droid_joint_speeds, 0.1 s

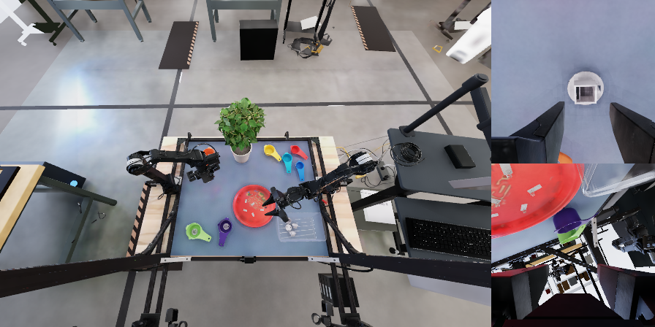R joints 20 84 28 34 0 25, -140 -84 140, -32 87 -37, -90 -16 40, 51. L joints 22 85 44 -51 -1 86, 85 263 46, 0 1 -100, -45 89 1, 33. Camera -301 19 1035, 43 0 -90, 0 -100 0

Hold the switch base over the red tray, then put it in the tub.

[0.00, 0.00, 0.00, 0.00, 0.00, 0.00, 0.35, 0.03, 0.12, -0.14, 0.29, 0.02, -0.14, 0.59]
